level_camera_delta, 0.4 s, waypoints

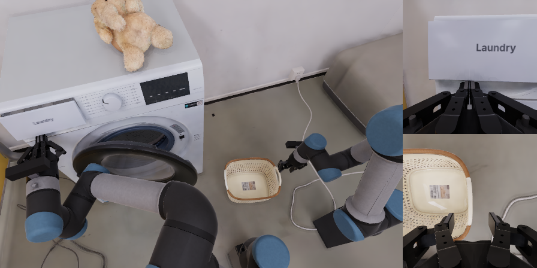R 432 1129 483, -14 99 -2, 99 14 6, 51. L -487 626 369, -38 6 92, 92 0 38, 1. Camera 1371, 0 85 53, 100 0 0

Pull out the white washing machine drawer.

R500500500500500500501 L510499472500500501499
